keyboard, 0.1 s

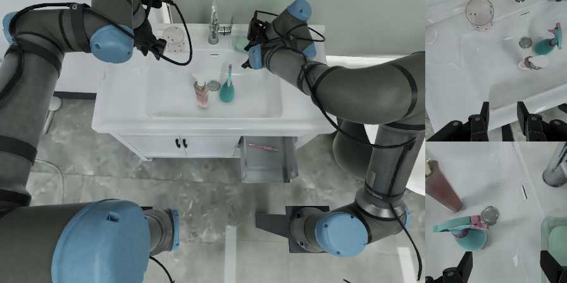R 150 851 643, -49 87 6, 17 2 99, 88. L -184 611 477, 6 99 16, 94 0 -34, 40. Camera 884, 1 96 29, 100 -1 0

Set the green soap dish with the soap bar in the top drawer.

R> w1 x1 L> x1
